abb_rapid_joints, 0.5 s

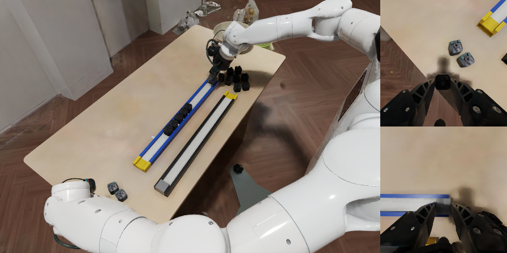R joints -17 -44 -4 -68 110 44 -26, 571 -283 40, 37 3 -93, 7 -100 0, 33. L joints 26 -32 -7 -50 -34 28 -53, 493 452 40, 23 -19 -95, -65 -76 0, 31. Camera 117 498 799, 37 -50 -78, -80 -60 0
T_ROB_R: MoveAbsJ [-17.0,-44.2,-4.3,-67.8,109.8,43.9,-26.0], vmax, fine, tool0;
T_ROB_R: g_MoveTo 33.0;
T_ROB_L: MoveAbsJ [26.2,-31.9,-7.4,-50.0,-34.4,27.7,-53.4], vmax, fine, tool0;
T_ROB_L: g_MoveTo 30.5;

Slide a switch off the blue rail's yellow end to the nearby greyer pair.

T_ROB_R: g_MoveTo 18.7;
T_ROB_L: MoveAbsJ [27.1,-33.0,-7.4,-48.4,-34.7,26.6,-52.9], vmax, fine, tool0;
T_ROB_L: g_MoveTo 0.0;
